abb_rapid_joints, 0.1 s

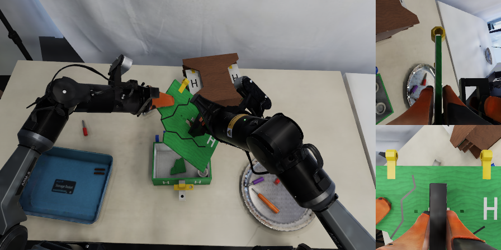R joints 37 81 -92 -4 66 73, 286 -60 374, 55 36 -75, -34 -73 -60, 14. L joints -16 89 -84 -59 61 8, 336 37 366, 29 -84 -47, -27 -54 80, 6. Camera 7 -12 878, 46 -1 -89, 3 -100 2
T_ROB_R: MoveAbsJ [36.8,81.1,-91.7,-3.7,65.8,73.4], vmax, fine, tool0;
T_ROB_R: g_MoveTo 13.8;
T_ROB_L: MoveAbsJ [-16.3,88.9,-84.3,-58.9,60.9,7.9], vmax, fine, tool0;
T_ROB_L: g_MoveTo 5.9;

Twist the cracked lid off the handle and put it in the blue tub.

T_ROB_R: MoveAbsJ [36.3,79.9,-92.7,-3.6,67.4,72.7], vmax, fine, tool0;
T_ROB_R: g_MoveTo 0.0;
T_ROB_L: g_MoveTo 0.4;
